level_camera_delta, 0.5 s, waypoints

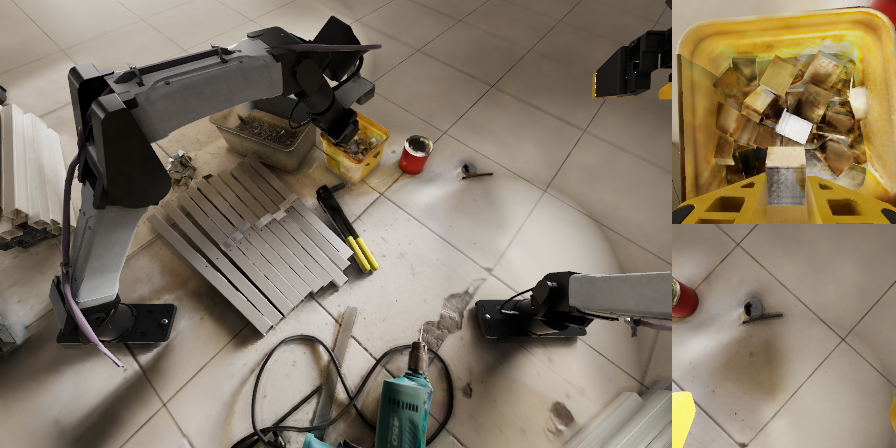R 438 235 351, 1 87 49, 100 -1 -1, 94. L 27 426 465, 37 86 35, 69 0 -73, 17. Camera 552, 2 88 47, 100 -2 0

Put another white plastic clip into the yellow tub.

R500500500 L510510521502500498496
